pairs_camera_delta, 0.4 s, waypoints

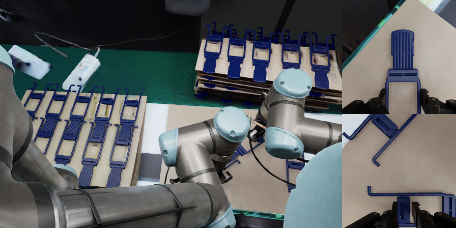R 293 74 797, 6 46 88, -84 51 -21, 27. L 120 180 758, -3 52 85, -55 -72 42, 57. Camera 779, -6 -47 -88

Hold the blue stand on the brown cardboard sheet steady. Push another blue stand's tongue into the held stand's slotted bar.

R: position x=-6 y=+6 z=-1 rotation rx=+0.0 ry=+0.0 rz=+0.1 grip=-3 | L: position x=+0 y=+0 z=+0 rotation rx=+0.1 ry=+0.0 rz=+0.0 grip=-40
